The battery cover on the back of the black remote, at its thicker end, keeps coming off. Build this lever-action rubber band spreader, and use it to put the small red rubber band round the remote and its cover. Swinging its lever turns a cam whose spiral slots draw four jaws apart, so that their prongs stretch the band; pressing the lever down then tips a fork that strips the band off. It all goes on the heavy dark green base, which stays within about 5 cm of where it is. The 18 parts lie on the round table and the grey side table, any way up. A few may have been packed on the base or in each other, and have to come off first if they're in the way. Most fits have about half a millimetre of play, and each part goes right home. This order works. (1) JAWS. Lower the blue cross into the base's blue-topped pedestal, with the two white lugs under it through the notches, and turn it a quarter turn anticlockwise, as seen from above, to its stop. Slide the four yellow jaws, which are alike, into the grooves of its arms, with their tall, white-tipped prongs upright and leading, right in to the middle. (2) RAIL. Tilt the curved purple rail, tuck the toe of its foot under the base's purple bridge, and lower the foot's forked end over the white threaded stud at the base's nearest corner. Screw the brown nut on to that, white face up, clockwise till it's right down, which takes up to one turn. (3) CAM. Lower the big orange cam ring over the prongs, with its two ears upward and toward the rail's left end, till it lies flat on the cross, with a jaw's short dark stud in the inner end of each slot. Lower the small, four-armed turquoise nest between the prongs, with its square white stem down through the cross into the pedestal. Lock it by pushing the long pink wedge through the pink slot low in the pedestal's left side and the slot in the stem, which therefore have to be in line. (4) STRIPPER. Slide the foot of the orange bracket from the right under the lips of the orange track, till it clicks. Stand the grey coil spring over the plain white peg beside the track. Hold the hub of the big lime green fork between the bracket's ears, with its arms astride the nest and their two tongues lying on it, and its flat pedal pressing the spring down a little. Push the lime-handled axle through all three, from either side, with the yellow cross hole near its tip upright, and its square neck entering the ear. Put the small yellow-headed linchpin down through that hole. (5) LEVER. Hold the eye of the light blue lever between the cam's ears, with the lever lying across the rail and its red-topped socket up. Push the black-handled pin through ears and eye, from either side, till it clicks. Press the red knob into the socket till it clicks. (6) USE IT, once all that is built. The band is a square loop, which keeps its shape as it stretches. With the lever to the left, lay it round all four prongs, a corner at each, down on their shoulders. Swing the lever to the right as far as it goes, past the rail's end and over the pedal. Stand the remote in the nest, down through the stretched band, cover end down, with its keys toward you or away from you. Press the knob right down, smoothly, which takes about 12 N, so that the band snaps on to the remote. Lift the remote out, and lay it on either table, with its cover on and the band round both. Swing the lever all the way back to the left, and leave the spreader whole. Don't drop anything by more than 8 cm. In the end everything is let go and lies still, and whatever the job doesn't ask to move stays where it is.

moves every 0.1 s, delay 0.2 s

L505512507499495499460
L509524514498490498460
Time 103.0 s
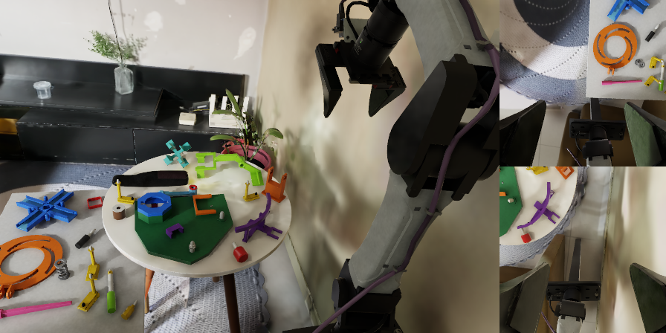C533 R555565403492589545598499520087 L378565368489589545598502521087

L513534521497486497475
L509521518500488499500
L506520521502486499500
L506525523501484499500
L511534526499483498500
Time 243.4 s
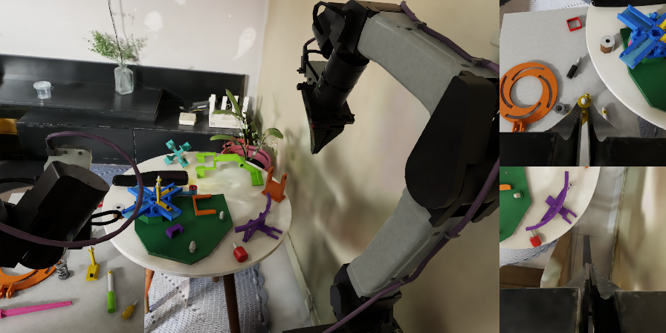C533 R542583398492591541598499520001 L438614369485539591599507514006

L528477537509539495495
L529478535510540495495
L530478535511541496495
L531470537513541495495
L532462540516541493495
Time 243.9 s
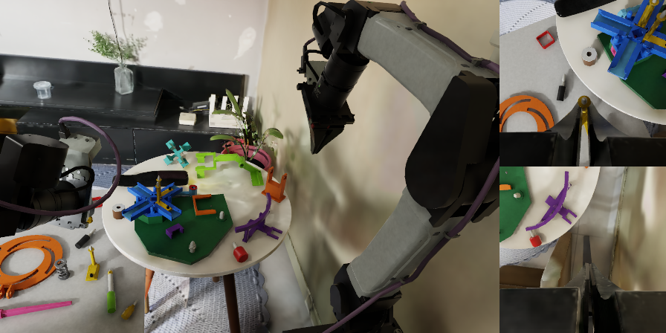C533 R542583398492591541598499520001 L438617382517548586597506477006

L531458541517540493495
L529460538517540494495
L526463536517540495495
L523466533516540495495
L520472529514539496495
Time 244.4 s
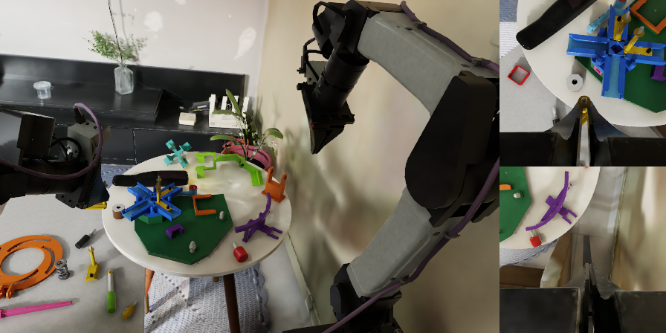C533 R542583398492591541598499520001 L442617395550548572582500443006

L519476525512539497495
L518479522511538497495
L516481520510538497495
L513487517509537497495
L511493513508535497495
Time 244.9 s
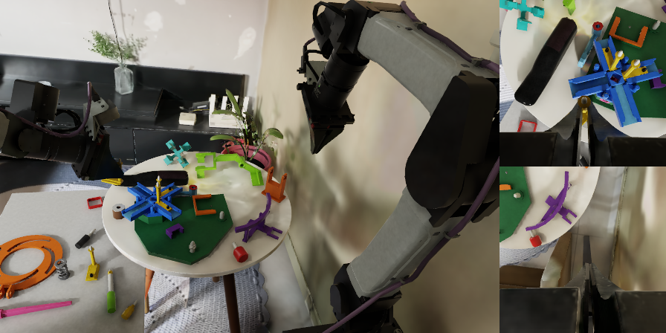C533 R542583398492591541598499520001 L446613409575543550556500417006

L510496504506528496495
L509500496505522495495
L507500493505518495495
L506499497506515495495
L504498502507512495495
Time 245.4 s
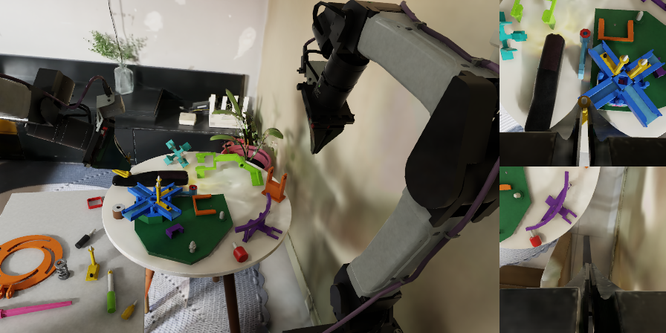C533 R542583398492591541598499520001 L448614415586543527530500405006

L504497503507511494495
L504497504507510494495
L504496505507510494495
L504494504507508494495
L504492503507507494495
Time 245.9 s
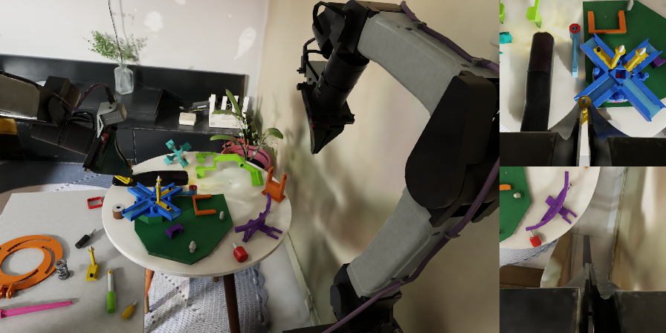C533 R542583398492591541598499520001 L449618415588544517519500402006

L503490502507505493495
L503489503507505493495
L503488504507504493495
L503489504506504493495
L504490504505503494495
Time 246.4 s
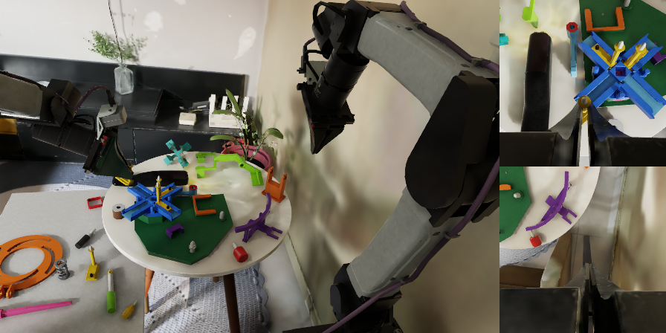C533 R542583398492591541598499520001 L449619414589543514515501401006

L503492503504503496495
L503494503503502497495
L502496503503501499495
hold
hold
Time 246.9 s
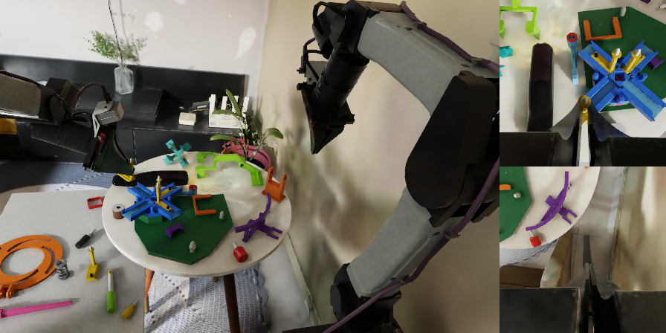C533 R542583398492591541598499520001 L450617415592538513512503401006

hold
hold
hold
hold
hold
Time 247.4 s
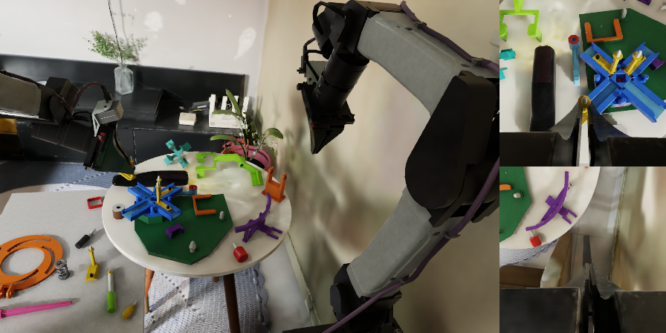C533 R542583398492591541598499520001 L450616415592537513512504401006

hold
L500505498
L499507498498500500495
L499509498
L499512497497500500495
L499514497497499500495
L499515497497499500495
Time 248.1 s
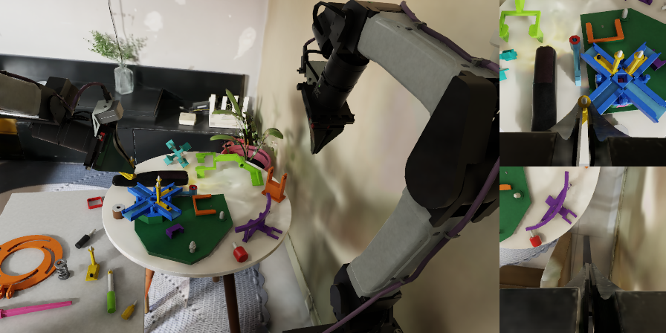C533 R542583398492591541598499520001 L450616416592537513512505401006

L499513497497499500495
L499511497497499501495
L499509497497499501495
L499509496496499501495
L499509496496499501495
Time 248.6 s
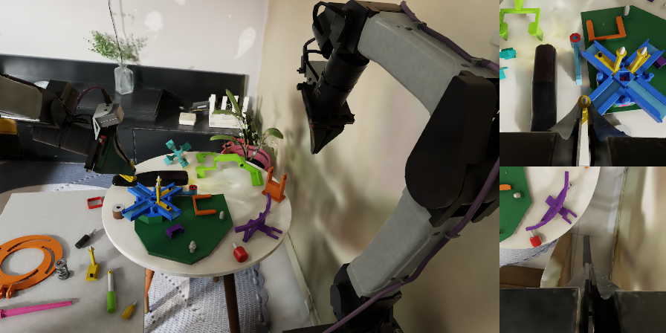C533 R542583398492591541598499520001 L450618416592537513512506401006

L499509496496499501495
L499509496496499501495
L499508497497499501495
L499505498
L499502499
hold
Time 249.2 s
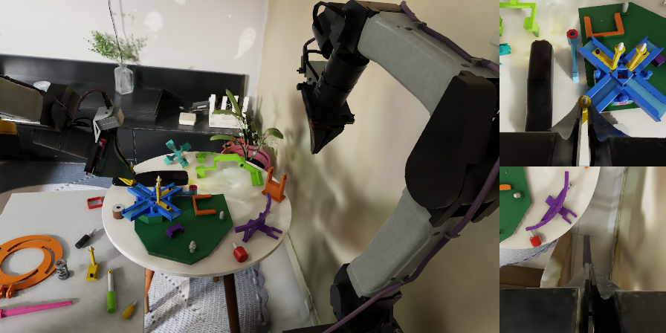C533 R542583398492591541598499520001 L450620415592538513513503401006

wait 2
L500500501
L500502500
L500503500
L500505500
L500505500
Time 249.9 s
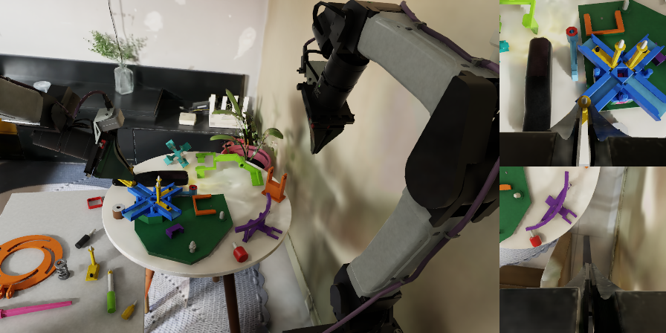C533 R542583398492591541598499520001 L449621415591538513513503401006

L500506500
L500505500
L500504501
L500502501
hold
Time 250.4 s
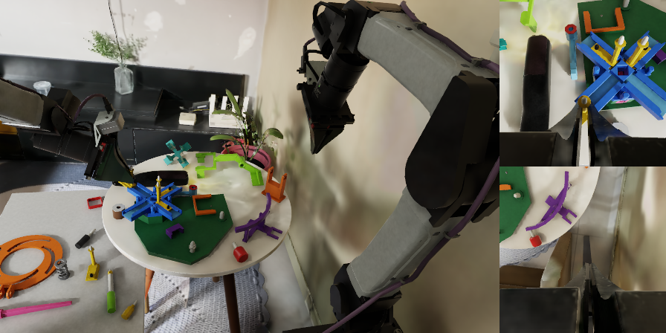C533 R542583398492591541598499520001 L449622415591538513513503401006

L500502500
L500503500
L500503500
L500503500
L500503499
L500503499
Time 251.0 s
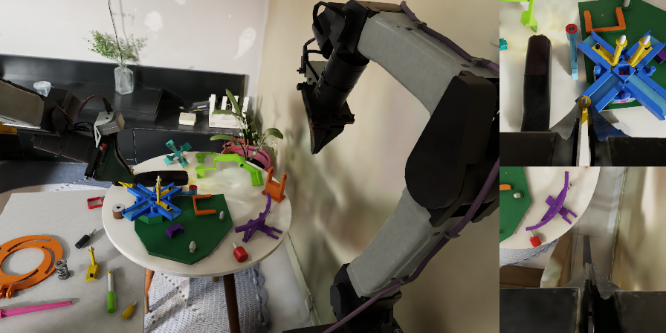C533 R542583398492591541598499520001 L449622415591538513513504401006

L500503499
L500503499
L500502499
L500503499
L500502499
L500502499
L499502499
L500502499
L500502499
L501502498
L502502497
L503502496
L504502494
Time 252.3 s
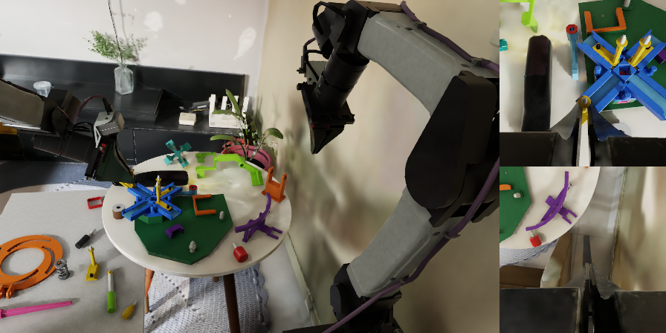C533 R542583398492591541598499520001 L449622415592538513513504401006

L505502494
L505502493
L506502492498500503495
L508502491498500503495
L508502491497500503495
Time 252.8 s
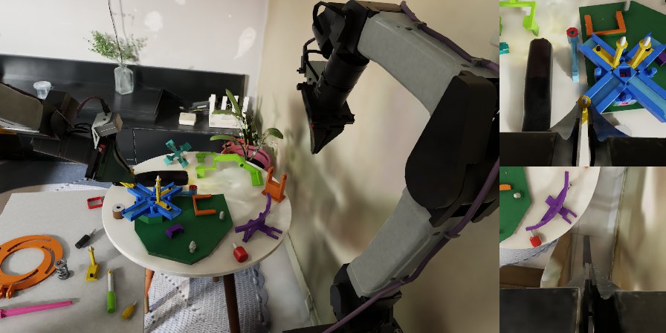C533 R542583398492591541598499520001 L450622415593535514513505401006

L507502491497500503495
L507502492497500504495
L507502492497500504495
L507502491497500504495
L507502491497500504495
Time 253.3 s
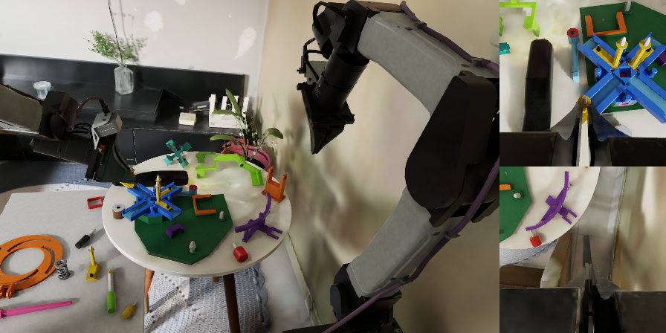C533 R542583398492591541598499520001 L450622415593534515513505401006

L507502492497500503495
L506502493496500502495
L505502493496500501495
L505502493496501501495
L505502493497501501495
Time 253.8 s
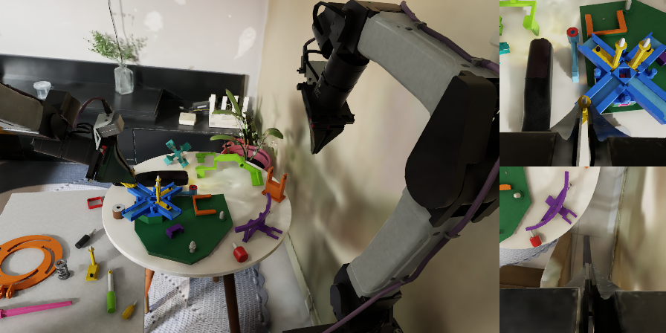C533 R542583398492591541598499520001 L450622415592536515514506401006

L505502493497501501495
L505502493497501501495
L505502493497501501495
L505502493497501501495
L505502493497501501495
L505502493497501501495
L502501496
L499500498498500500495
L497499500499500500495
L495498502
L495498503500500500495
L495494501498501500495
L496490500495503500495
L496491501496502499495
L496491503
L496491503
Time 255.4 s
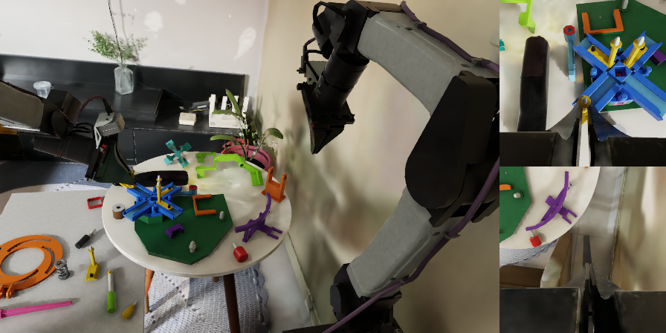C533 R542583398492591541598499520001 L450622414592538513513502401006

L496491504
L496491504
L496491504
L497491505
L498491506503501498495
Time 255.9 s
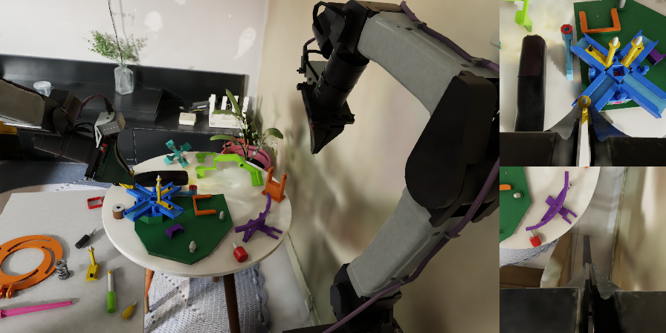C533 R542583398492591541598499520001 L450622414592538512512501401006

L499491505503501498495
L499492505504501498495
L499492505504500498495
L499493505503500498495
L499494504503500498495
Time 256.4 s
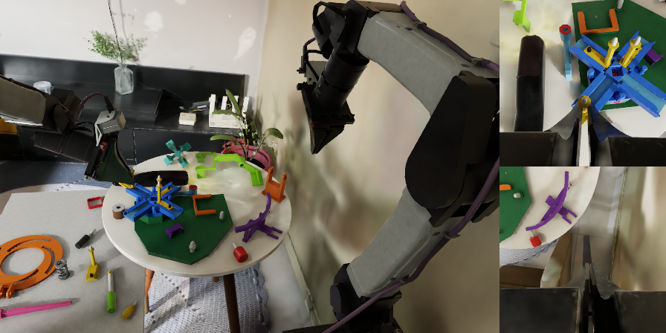C533 R542583398492591541598499520001 L450622413592539510511499401006

L500494503503500498495
L500494503503500498495
L500494503503500499495
L500494503
L501494503
L500495503
L501495503
L501495503
L501495503
L501496500
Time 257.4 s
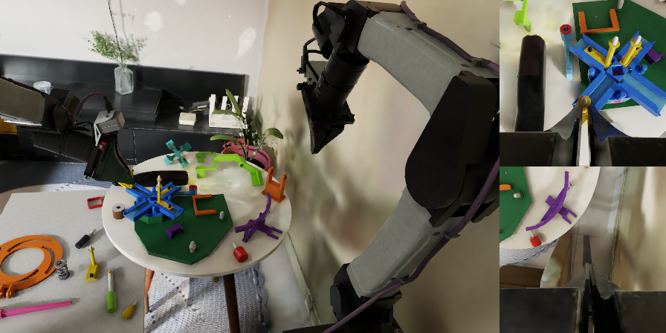C533 R542583398492591541598499520001 L450622414592538511512500401006

L501501496
L501503495496500502495
L501504495496500503495
L500503495496500503495
L499503497497499502495
L498502499498499502495
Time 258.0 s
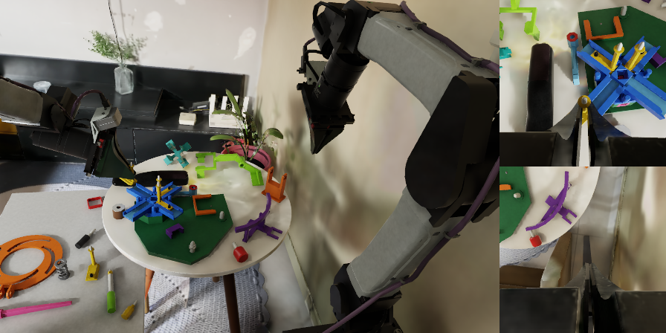C533 R542583398492591541598499520001 L450620416593534512511504401006

L499501500
hold
hold
hold
hold
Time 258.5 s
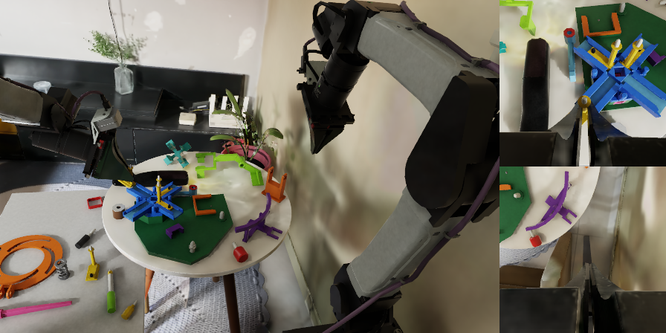C533 R542583398492591541598499520001 L449621415593536511512501401006

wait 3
L501499500501499500495
L501499500502498500495
L501500500502496500495
L501504499502496501495
L501507499501497501495
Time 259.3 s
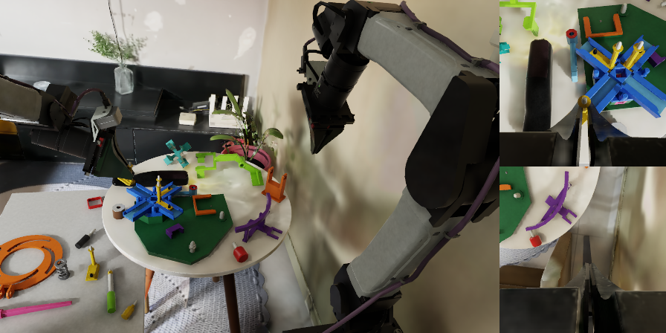C533 R542583398492591541598499520001 L449619415592536512513502401006

L502508501
L502507500
L502507498
L502507498
L502506498
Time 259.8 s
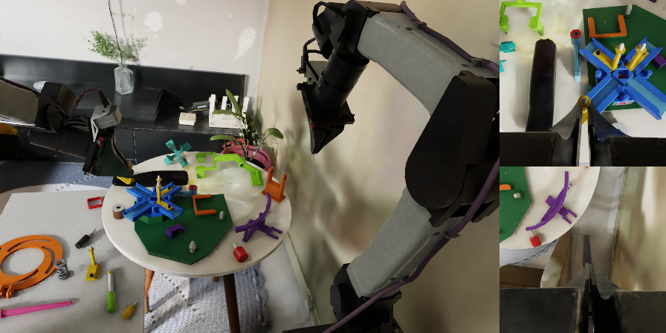C533 R542583398492591541598499520001 L449619415592537517516504401006

L501504499
L501503500
L500502499
hold
hold
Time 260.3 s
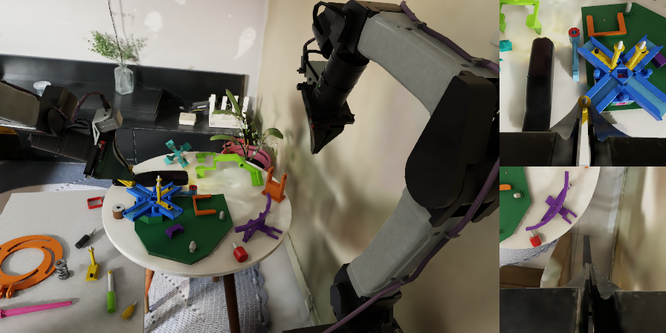C533 R542583398492591541598499520001 L449620415591537516516504401006

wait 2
L500503500
L500505499
L500507499
L499509499
L500508500
L500506501
L500505501
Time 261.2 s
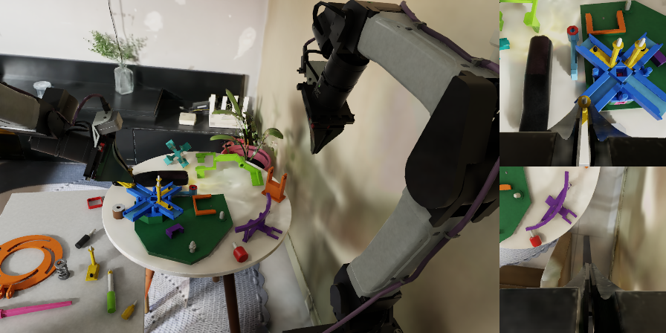C533 R542583398492591541598499520001 L449621414591537517516504401006

L500505501
L500505501
L500505501
L500505500
L500505500
L500505500
L500505500
L499505500
L500505500
L500505500
L500503500
hold
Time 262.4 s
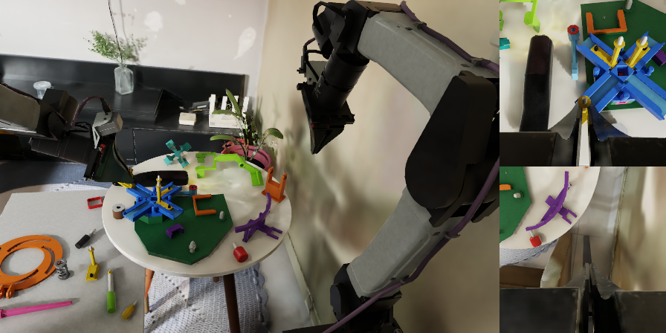C533 R542583398492591541598499520001 L449622414591537517516504401006

L500502500
L499504500
L499504500
L500503499
L499503499
L499503499
L499503499
L499503499
L499503499
L499503499
L499503499
L499503499
L499503499
L499503499
L499503499
L501503498
L502503497
L503502496
L504502495
L506502494
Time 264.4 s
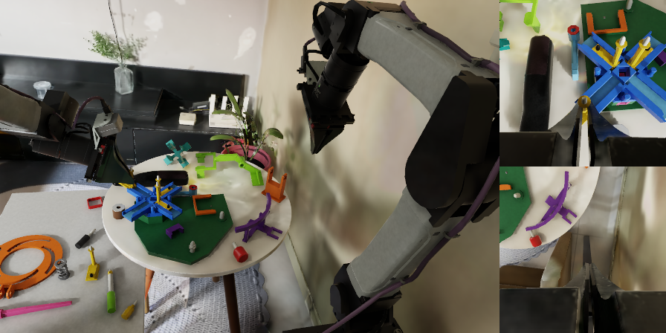C533 R542583398492591541598499520001 L450622415592536516516505401006

L508502492
L508503491498499502495
L508502492498499503495
L507502492497499503495
L507503492496499503495
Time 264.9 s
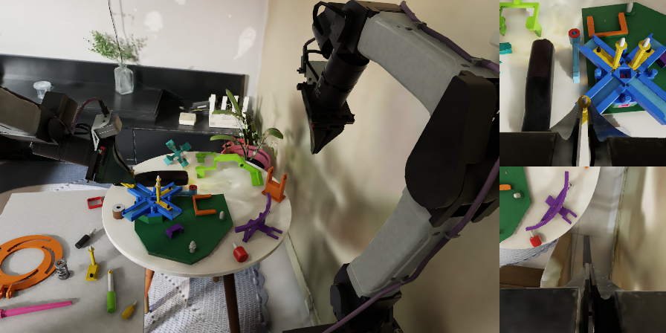C533 R542583398492591541598499520001 L450622415593534517516507402006

L507503492496499503495
L507502492497500503495
L507502492497500503495
L507502492497500503495
L507502491497500503495
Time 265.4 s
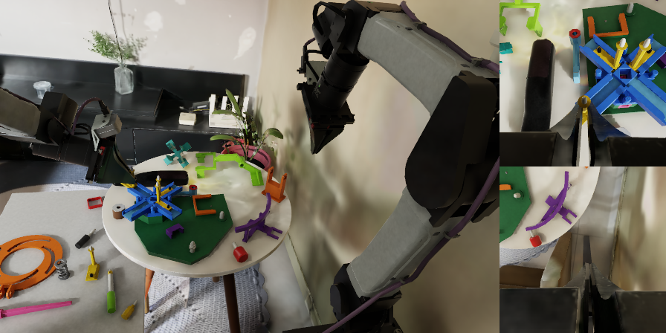C533 R542583398492591541598499520001 L450622415593533518516507402006

L507502492497500503495
L507502492497500503495
L507502492496500503495
L507502492496500503495
L507502492496500503495
L503501495497500502495
L500500497498500501495
L498499500499500501495
L496499502499500500495
L495498503
L497496502498501500495
L498495500497501501495
L498493500496502501495
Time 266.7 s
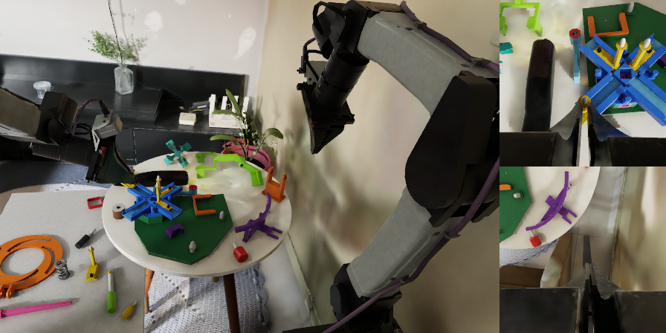C533 R542583398492591541598499520001 L450622415592534518516507402006

L498491500496502502495
L498491500496502502495
L498492500
L499491501
L499491501
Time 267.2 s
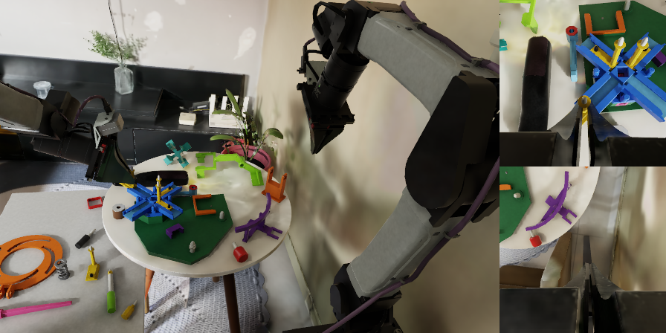C533 R542583398492591541598499520001 L450622415592536515515503401006

L499491502
L500492503
L500492503
L500492504503500498495
L500493504503500498495
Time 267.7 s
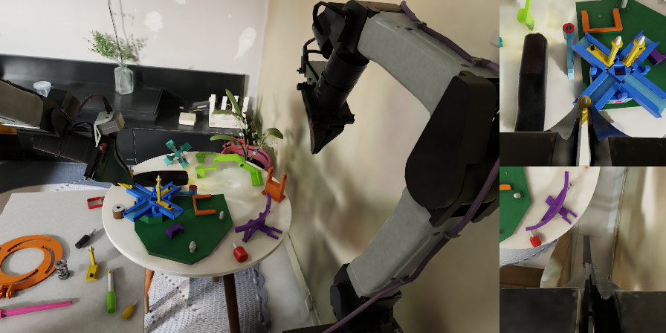C533 R542583398492591541598499520001 L450622414591538513514500401006

L501493504503500498495
L501493503503500498495
L500493503503500498495
L500494503503500498495
L501494502
L501495501
L501496499
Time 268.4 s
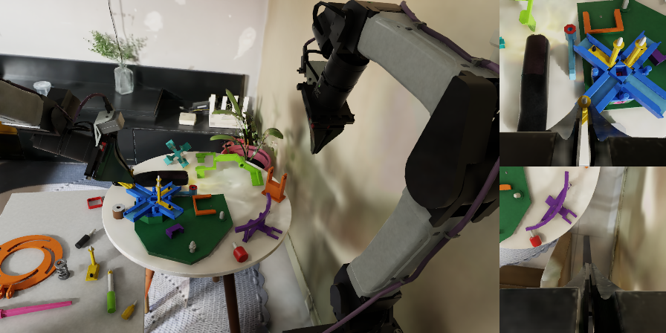C533 R542583398492591541598499520001 L450622415592538513514501401006

L500497498
L500498498
L500498497
L500499497
L500499497
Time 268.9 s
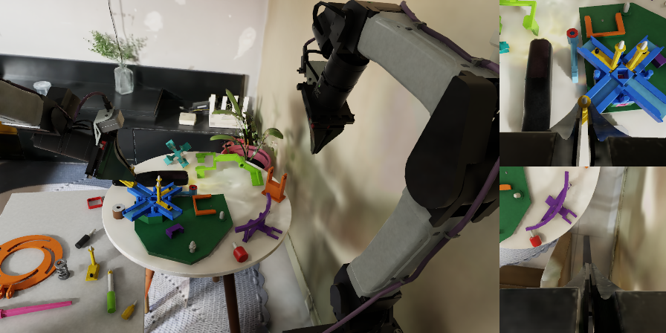C533 R542583398492591541598499520001 L450621415592536514514503401006

L500499498
L500498499
L500497500
L499497500
L499498500
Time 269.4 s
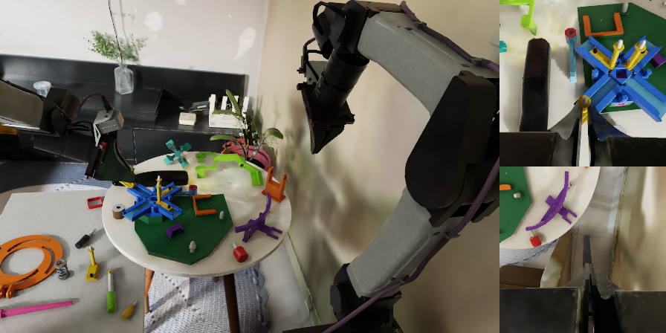C533 R542583398492591541598499520001 L450621415592536513514502401006

hold
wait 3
L498501500
L496501501
L497501502
L497500502
